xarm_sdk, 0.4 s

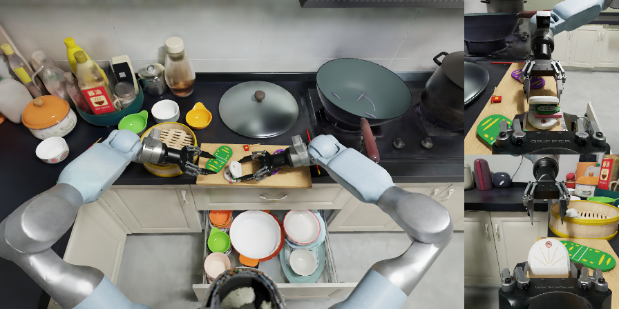R 529 -8 50, -5 93 -36, 100 5 0, 66. L 524 78 90, 5 -89 -45, -100 -5 -1, 59. Camera 2 18 891, 58 0 -82, 0 -100 0
right.set_servo_cartesian([529.0, -8.2, 49.9, 179.8, -69.1, 93.2])
right.set_gripper_position(540)
left.set_servo_cartesian([524.2, 77.9, 90.4, -179.4, -63.3, -87.4])
left.set_gripper_position(481)

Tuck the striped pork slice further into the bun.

right.set_servo_cartesian([528.7, -8.2, 49.9, 179.7, -69.1, 93.3])
right.set_gripper_position(200)
left.set_servo_cartesian([520.5, 58.1, 68.3, -180.4, -59.8, -86.7])
left.set_gripper_position(545)
